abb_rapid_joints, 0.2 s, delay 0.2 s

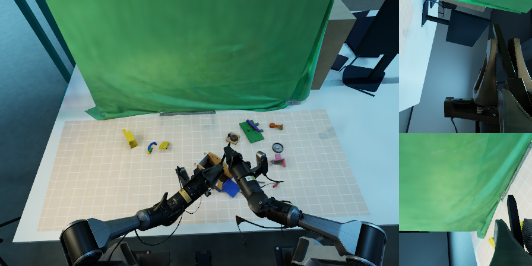R joints 58 73 -44 80 -39 14, 307 -62 284, 92 32 -22, -15 -22 -96, 19. L joints -59 77 -32 -4 -48 -99, 242 -24 282, 61 -79 8, 15 22 96, 14. Camera -112 33 1027, 56 0 -83, -2 -100 -2
T_ROB_R: MoveAbsJ [58.2,73.0,-44.5,79.9,-38.5,13.6], vmax, fine, tool0;
T_ROB_R: g_MoveTo 19.3;
T_ROB_L: MoveAbsJ [-58.7,77.4,-32.1,-3.8,-47.7,-99.2], vmax, fine, tool0;
T_ROB_L: g_MoveTo 13.6;

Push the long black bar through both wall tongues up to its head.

T_ROB_R: MoveAbsJ [64.7,66.9,-42.6,87.0,-44.2,6.8], vmax, fine, tool0;
T_ROB_R: g_MoveTo 19.4;
T_ROB_L: MoveAbsJ [-58.7,77.4,-32.1,-3.8,-47.9,-99.2], vmax, fine, tool0;
T_ROB_L: g_MoveTo 0.0;
